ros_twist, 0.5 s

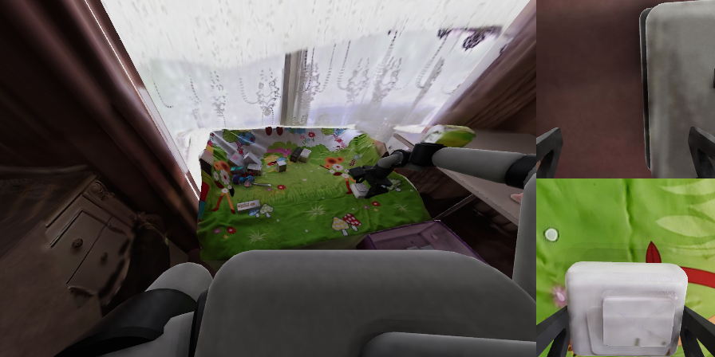R 467 -338 48, -2 17 -98, 100 10 0, 73. L 90 291 -298, 21 -1 -98, -6 -100 0, 89. Base. Camera 63 59 535, 69 0 -72, 0 -100 0

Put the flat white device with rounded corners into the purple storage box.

right_twist: {linear: {x: 0.001, y: -0.003, z: 0.068}, angular: {x: -0.01, y: -0.01, z: 0.00}}
right_gripper: {position: 0.069}
left_twist: {linear: {x: 0.000, y: 0.000, z: 0.000}, angular: {x: 0.00, y: 0.00, z: 0.00}}
left_gripper: {position: 0.089}
cmd_vel: {linear: {x: 0.000, y: 0.000}, angular: {z: 0.000}}
